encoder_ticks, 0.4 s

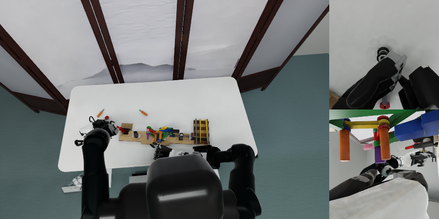R joints 51 -14 -15 82 62 17 4, 336 62 97, 58 69 43, 3 51 -86, 24, tips -18 140 185, -14 180 189, -25 143 149, -46 148 144, -68 151 138. L joints -93 6 79 -62 -21 21 37, 454 411 22, 19 -12 -98, 54 84 0, 11, tips 45 123 189, 46 177 195, 49 130 149, 69 135 140, 89 138 130. Camera -7 12 1143, 47 -3 -88, -7 -100 0
2632,1886,1878,2977,2750,2236,2097,24,-18,140,185,-14,180,189,-25,143,149,-46,148,144,-68,151,138,995,2113,2951,1342,1808,2288,2468,11,45,123,189,46,177,195,49,130,149,69,135,140,89,138,130

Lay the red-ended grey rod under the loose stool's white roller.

2632,1886,1878,2977,2750,2236,2097,27,-18,141,185,-14,179,189,-25,143,149,-46,148,144,-68,151,138,941,2117,2971,1298,1795,2279,2463,0,45,123,189,46,177,195,49,130,149,69,135,140,89,138,130
